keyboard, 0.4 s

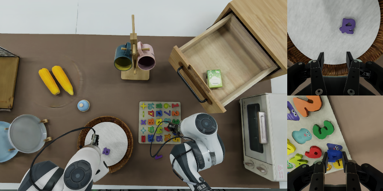R 173 832 -73, -7 98 -17, 92 0 -40, 32. L -232 771 -134, -18 98 4, -16 1 -99, 47. Camera 859, 0 99 15, 100 0 0

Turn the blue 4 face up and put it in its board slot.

R> x32 L> d4 f5 s2 e1
